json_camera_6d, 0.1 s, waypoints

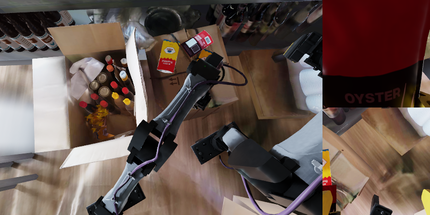R 385 -110 416, 27 -17 95, 81 57 -13, 93. L 131 -32 680, 7 26 96, 81 54 -21, 66. Camera 1026, -1 -23 -97
{"right": {"position": [0.385, -0.110, 0.416], "rotation": [0.513, -0.806, -0.294, 0.813, 0.567, -0.134], "gripper": 0.093}, "left": {"position": [0.131, -0.032, 0.680], "rotation": [0.577, -0.798, 0.173, 0.814, 0.544, -0.206], "gripper": 0.066}}

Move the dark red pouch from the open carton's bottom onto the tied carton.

{"right": {"position": [0.384, -0.110, 0.417], "rotation": [0.504, -0.811, -0.296, 0.817, 0.559, -0.140], "gripper": 0.093}, "left": {"position": [0.149, -0.044, 0.702], "rotation": [0.610, -0.786, 0.101, 0.785, 0.581, -0.215], "gripper": 0.060}}
